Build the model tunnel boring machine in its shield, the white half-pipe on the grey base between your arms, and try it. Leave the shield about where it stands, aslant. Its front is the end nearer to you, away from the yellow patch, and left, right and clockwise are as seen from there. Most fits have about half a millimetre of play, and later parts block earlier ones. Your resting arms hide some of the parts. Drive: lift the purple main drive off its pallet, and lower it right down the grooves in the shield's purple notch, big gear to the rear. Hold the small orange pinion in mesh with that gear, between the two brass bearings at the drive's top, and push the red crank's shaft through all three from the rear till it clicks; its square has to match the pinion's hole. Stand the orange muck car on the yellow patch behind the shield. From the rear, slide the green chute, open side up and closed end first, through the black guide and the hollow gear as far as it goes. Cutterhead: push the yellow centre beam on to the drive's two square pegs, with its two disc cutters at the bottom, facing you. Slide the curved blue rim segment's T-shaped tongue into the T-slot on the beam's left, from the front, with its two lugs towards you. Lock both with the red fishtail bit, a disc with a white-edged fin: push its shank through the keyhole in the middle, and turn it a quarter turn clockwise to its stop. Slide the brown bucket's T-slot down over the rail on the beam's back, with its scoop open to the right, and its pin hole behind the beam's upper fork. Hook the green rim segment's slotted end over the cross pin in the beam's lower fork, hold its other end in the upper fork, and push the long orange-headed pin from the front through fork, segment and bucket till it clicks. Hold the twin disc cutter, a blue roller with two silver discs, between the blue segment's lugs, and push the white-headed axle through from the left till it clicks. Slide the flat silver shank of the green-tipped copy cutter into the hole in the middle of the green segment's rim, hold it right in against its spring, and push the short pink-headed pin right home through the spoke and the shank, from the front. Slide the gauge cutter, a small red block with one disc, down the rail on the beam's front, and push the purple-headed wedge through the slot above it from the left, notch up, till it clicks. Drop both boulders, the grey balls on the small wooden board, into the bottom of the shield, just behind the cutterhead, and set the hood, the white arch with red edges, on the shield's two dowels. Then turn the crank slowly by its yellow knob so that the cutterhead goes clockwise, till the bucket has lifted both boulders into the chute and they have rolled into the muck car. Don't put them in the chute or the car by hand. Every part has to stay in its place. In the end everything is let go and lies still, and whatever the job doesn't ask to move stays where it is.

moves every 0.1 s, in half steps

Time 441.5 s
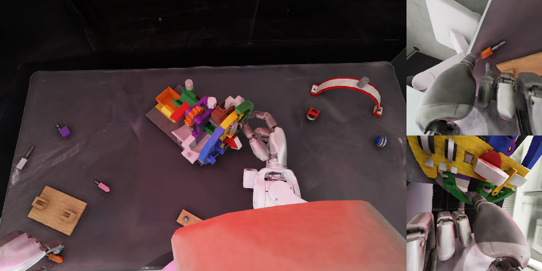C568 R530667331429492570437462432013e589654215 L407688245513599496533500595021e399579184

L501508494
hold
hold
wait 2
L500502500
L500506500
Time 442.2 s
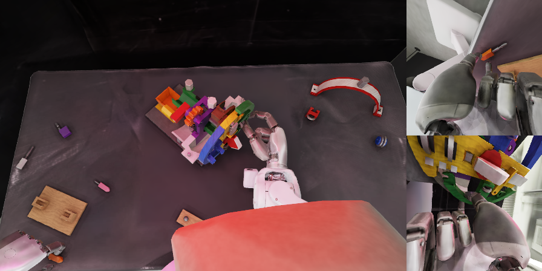C568 R530667331429492570437462432013e588654214 L407689245513599495533500594021e398579186

L500508500
L502508500e494492526
L502508502e494490528
L500508498
L500506500
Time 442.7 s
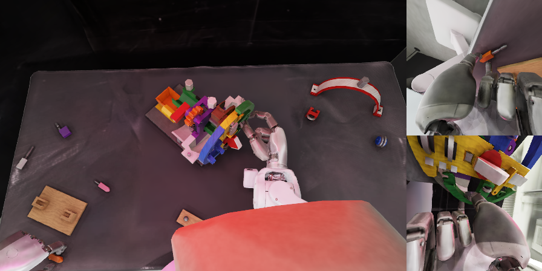C568 R530667331429492570437462432013e588654214 L407691245513599496533500594021e397578190

L500506500
L500508500
L500508500
L500506500e496496520
L500506500e496496520
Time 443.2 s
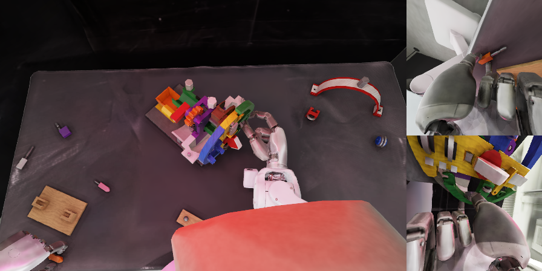C568 R530667331429492570437462432013e588654214 L407693245513599496533500594021e396578193

L502506496498502500490
L502502498500500500490
L502502498500500500492
L502502498500500500495
L502500498500500500492
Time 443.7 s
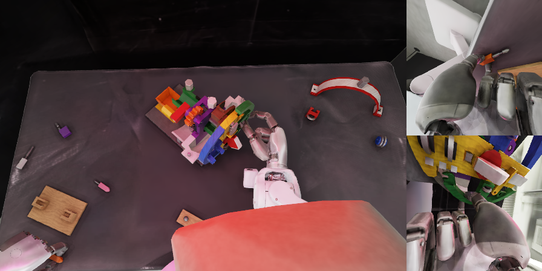C568 R530667331429492570437462432013e589654214 L407693245513599496533500594010e396578194

L502500498500500500493
L500500498500500500493
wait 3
R519500494 L508480503498502500493
R537498487 L517460508
R506500499 L548452522496504502493
